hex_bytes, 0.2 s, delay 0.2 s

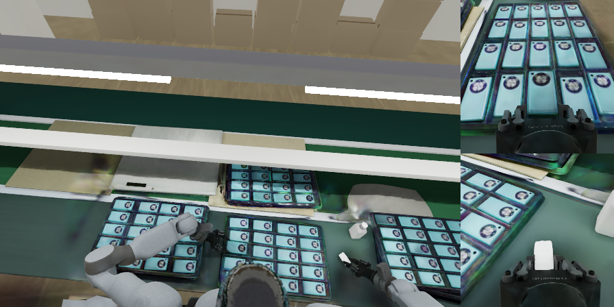R 628 1276 336, -27 75 61, 91 0 40, 32. L 26 1264 399, 67 74 -7, -11 0 -99, 54. Camera 1314, 2 78 62, 100 -3 0

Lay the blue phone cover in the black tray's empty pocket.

7BC80084F800800800B767B48068548007F4808887
